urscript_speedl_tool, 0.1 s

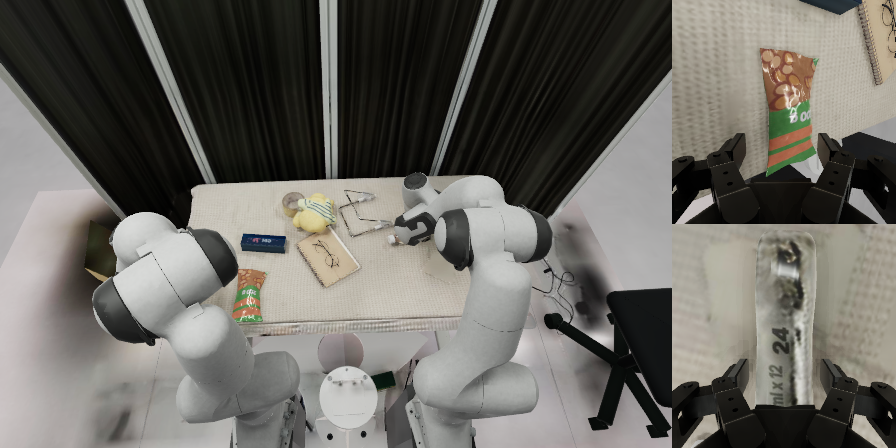R 313 1160 753, 23 97 8, 33 0 -95, 64. L -382 1071 514, 53 85 -1, 85 -53 -2, 64. Camera 1185, 0 83 56, 100 0 0

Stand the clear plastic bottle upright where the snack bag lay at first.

speedl(in_tool([-0.004, 0.002, 0.002, -0.03, -0.01, -0.01]), a=5) # right
rq_move(185) # right
speedl(in_tool([0.001, 0.018, -0.072, 0.00, 0.00, 0.00]), a=5) # left
rq_move(62) # left
